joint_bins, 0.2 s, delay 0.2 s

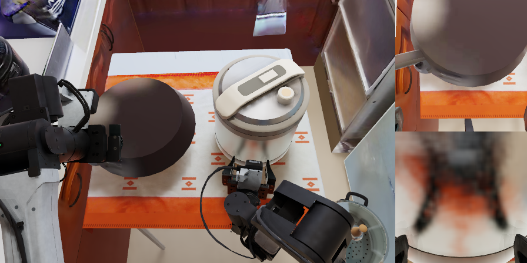R joints 49 116 23 76 57 11, 331 -63 72, 98 -16 -15, -16 -99 4, 89. L joints 12 77 98 -84 6 10, 274 272 318, 48 0 -88, 1 -100 0, 98. Camera -1 19 852, 49 7 -87, 2 -100 -7

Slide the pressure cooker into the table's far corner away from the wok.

128 123 125 126 126 131 214 125 123 120 136 130 127 241
